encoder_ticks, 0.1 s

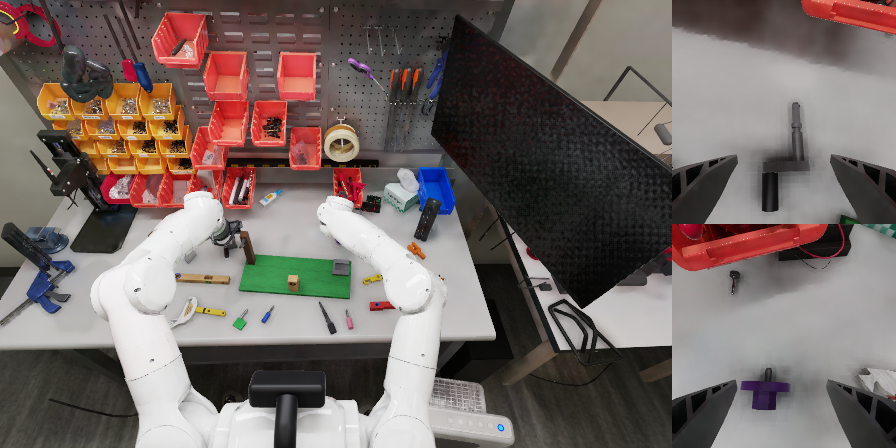R joints 25 -77 -39 -62 174 23 -55, 649 -120 77, 49 -14 -86, -27 -96 0, 64. L joints -41 -70 76 -68 -177 35 20, 627 294 77, 43 6 -90, 25 -97 6, 64. Camera -81 -61 1046, 62 -2 -78, 0 -100 3
2332,1167,1605,1340,4027,2306,1419,64,1582,1255,2917,1270,29,2451,2275,64

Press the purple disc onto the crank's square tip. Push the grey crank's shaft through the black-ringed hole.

2314,1147,1611,1371,4033,2298,1413,64,1592,1269,2901,1255,29,2433,2286,64
